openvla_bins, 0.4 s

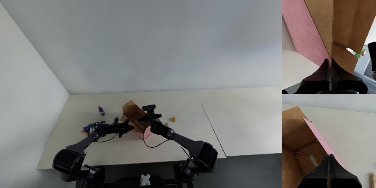R 51 153 854, -15 -12 98, 98 -14 14, 0. L -68 254 845, 78 12 62, 42 -82 -38, 3. Camera 987, 2 -64 -77

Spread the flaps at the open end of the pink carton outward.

112 135 156 128 124 124 0 129 128 127 128 128 128 0
